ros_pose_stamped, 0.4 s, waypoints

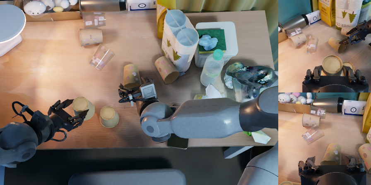R 536 -43 110, 63 25 -73, 30 -95 -6, 79. L 433 126 186, 55 -45 -71, -64 -77 0, 56. Camera 111 -51 1336, 30 -1 -95, -4 -100 0
right_pose: {position: {x: 0.5361, y: -0.0432, z: 0.1105}, orientation: {x: -0.921, y: -0.131, z: -0.356, w: 0.083}}
right_gripper: {position: 0.0785}
left_pose: {position: {x: 0.4326, y: 0.1264, z: 0.1862}, orientation: {x: 0.868, y: -0.315, z: 0.361, w: 0.129}}
left_gripper: {position: 0.0565}

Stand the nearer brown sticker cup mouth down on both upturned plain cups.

right_pose: {position: {x: 0.5452, y: -0.0456, z: 0.1030}, orientation: {x: -0.944, y: -0.082, z: -0.315, w: 0.045}}
right_gripper: {position: 0.0790}
left_pose: {position: {x: 0.4310, y: 0.1265, z: 0.1766}, orientation: {x: 0.869, y: -0.315, z: 0.360, w: 0.128}}
left_gripper: {position: 0.0502}
